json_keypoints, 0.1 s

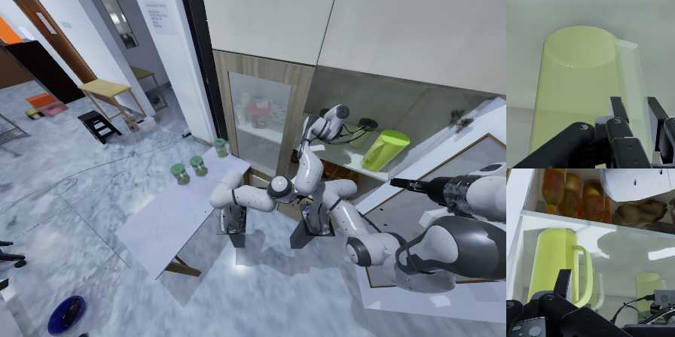R -164 -380 661, 62 -16 -76, 26 97 0, 89. L 446 -308 471, 69 -11 -71, 18 98 2, 21. Camera -454 136 1104, 63 2 -78, 2 -100 -1
{"right": {"points": [-238.6, -360.1, 752.5, -177.6, -432.3, 660.8, -149.7, -327.2, 660.9]}, "left": {"points": [362.9, -294.3, 556.5, 449.5, -287.9, 471.3, 442.2, -327.9, 470.5]}}

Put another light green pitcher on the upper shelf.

{"right": {"points": [-238.7, -360.0, 752.5, -177.6, -432.3, 660.8, -149.9, -327.1, 660.9]}, "left": {"points": [379.3, -285.1, 546.4, 465.8, -287.8, 462.7, 462.7, -307.6, 462.6]}}
